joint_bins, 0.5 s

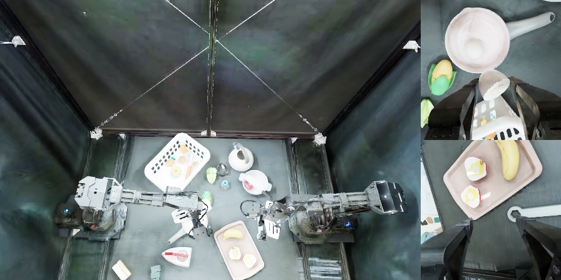R joints 0 -30 47 22 53 3, -72 -211 152, -30 34 -89, 92 -15 -36, 51. L joints -1 14 0 -1 81 65, -5 73 129, -1 10 -100, -40 91 9, 35. Camera -219 15 1247, 45 -2 -89, 1 -100 3

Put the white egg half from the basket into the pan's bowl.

128 128 128 128 128 128 213 112 150 132 133 103 104 116
